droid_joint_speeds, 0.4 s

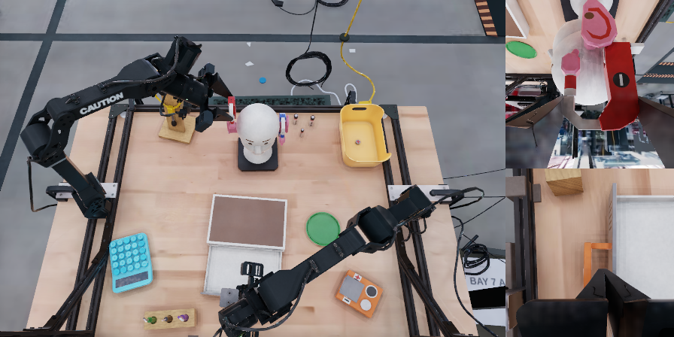R joints 32 142 126 -56 13 35, -261 30 71, 3 38 -92, 100 -8 0, 0. L joints 39 94 83 -36 27 -155, 211 61 259, 1 -76 -65, 100 3 -1, 64. Camera -308 -17 1031, 40 2 -91, 1 -100 -1

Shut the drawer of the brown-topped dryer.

[0.00, 0.00, 0.00, 0.00, 0.00, 0.00, 1.00, 0.00, 0.00, -0.08, 0.08, 0.00, 0.00, 0.70]
